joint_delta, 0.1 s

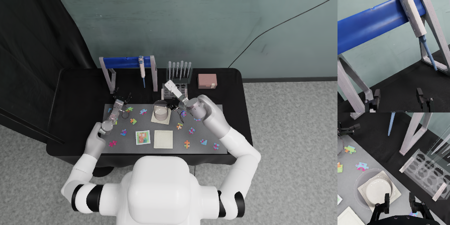R joints 49 34 -50 -103 66 67 -14, 497 -32 169, 48 44 -76, 72 -69 6, 37. L joints -10 35 25 -81 -13 -9 5, 576 257 103, 97 -22 -8, -24 -91 -34, 70. Camera 19 -30 1186, 38 1 -93, 4 -100 1

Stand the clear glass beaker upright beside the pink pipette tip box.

R823394183652930510244499
